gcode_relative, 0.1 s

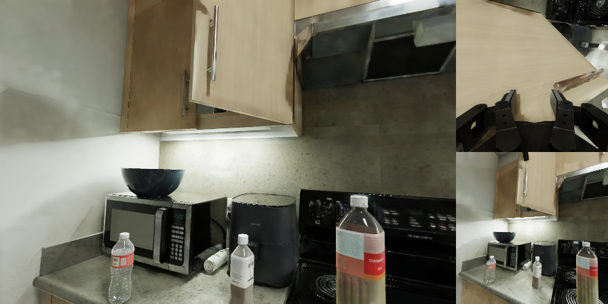R 458 -243 896, 76 11 -64, -64 -8 -77, 45. Camera -27 -488 412, 93 37 8, 36 -93 3

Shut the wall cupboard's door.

G91 G1 X13.5 Y19.0 Z0.3 A-0.1 B0.0 C-0.6 S44.9
